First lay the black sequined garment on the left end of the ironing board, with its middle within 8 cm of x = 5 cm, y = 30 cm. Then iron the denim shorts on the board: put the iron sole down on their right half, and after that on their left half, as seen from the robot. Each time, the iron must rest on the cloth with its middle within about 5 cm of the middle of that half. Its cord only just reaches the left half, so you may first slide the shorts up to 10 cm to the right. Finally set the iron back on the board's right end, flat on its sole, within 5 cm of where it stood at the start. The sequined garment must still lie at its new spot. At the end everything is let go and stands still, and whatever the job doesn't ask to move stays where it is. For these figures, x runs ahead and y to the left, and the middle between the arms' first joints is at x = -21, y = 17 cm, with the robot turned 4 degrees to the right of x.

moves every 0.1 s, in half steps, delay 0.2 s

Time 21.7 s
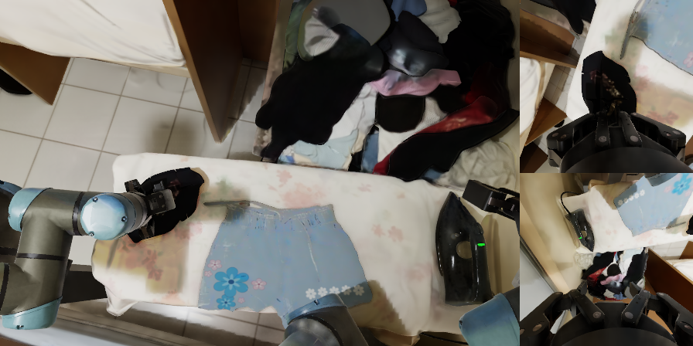C575 R585646279513588545404499529088 L426733289493597522530523408019

L495504491
L497504492
L497502492
L498502494
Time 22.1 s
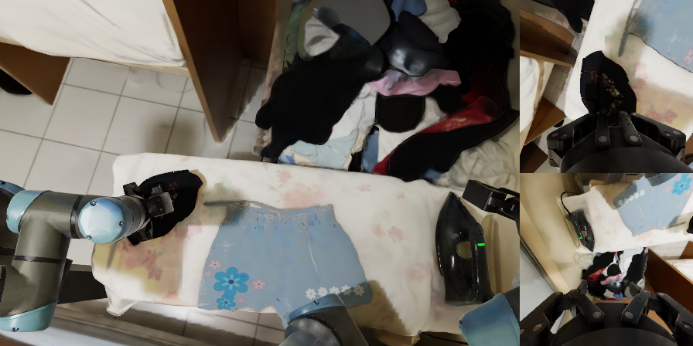C575 R585646279513588545404499529088 L425734288493597522530523408019

L497502492
L497502492
L498502494
L496502495
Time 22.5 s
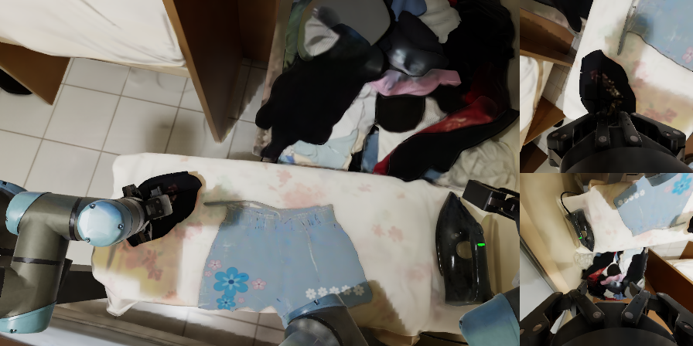C575 R585646279513588545404499529088 L425734287493597522530523408018

L496502495
L498502494
L498502494
L498502494
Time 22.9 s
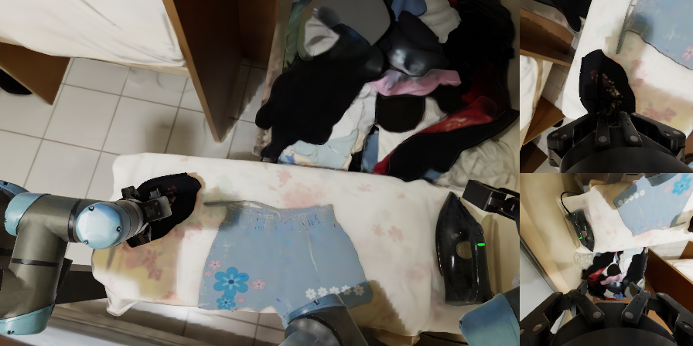C575 R585646279513588545404499529088 L424735286493597522530523408018

L498502494
L496502495
L496502495
L498502494
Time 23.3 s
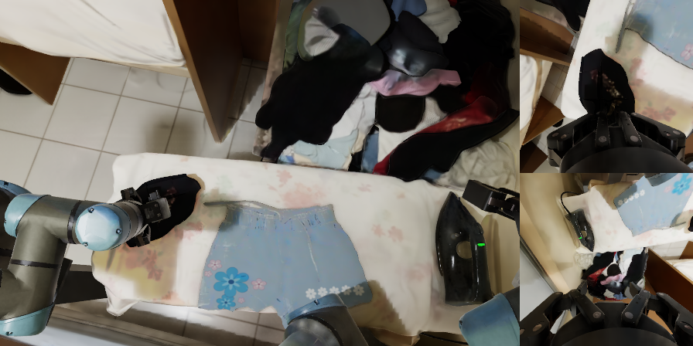C575 R585646279513588545404499529088 L424735285493597522530523408018

hold
hold
hold
hold
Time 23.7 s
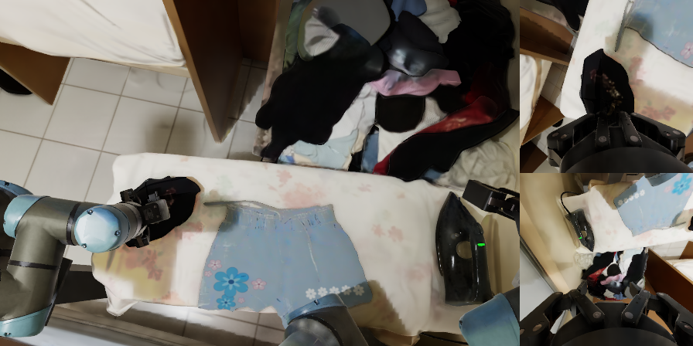C575 R585646279513588545404499529088 L423736285493597522530523408018

hold
hold
L500500500500500500528
L500500500500500500528
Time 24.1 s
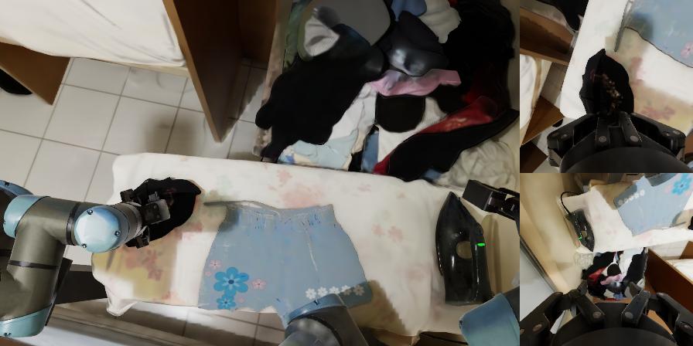C575 R585646279513588545404499529088 L423736285493597522530523407018

L500500500500500500528
L500500500500500500517
hold
hold
